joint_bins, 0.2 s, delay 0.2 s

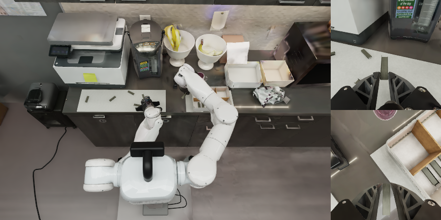R joints 2 -56 -4 -70 166 15 -84, 561 -219 79, 20 -16 -97, -61 -79 0, 12. L joints 76 -102 -58 -105 -33 47 74, 507 51 78, 81 25 -54, 30 -95 0, 13. Camera -158 -44 1167, 48 -3 -88, -3 -100 2

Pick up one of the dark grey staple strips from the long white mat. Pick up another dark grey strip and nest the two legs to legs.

129 133 128 125 129 134 128 23 127 130 137 128 126 132 120 23
